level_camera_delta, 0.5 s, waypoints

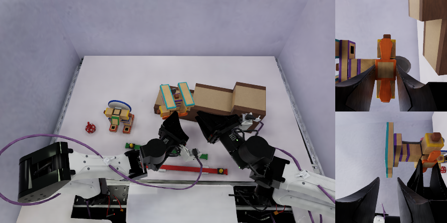R 97 557 310, -48 -5 88, -12 99 -1, 27. L 17 637 348, 58 9 81, -14 99 -1, 31. Camera 836, -2 86 51, 100 2 0

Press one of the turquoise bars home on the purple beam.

R499498499500500499502 L507502496500504499469
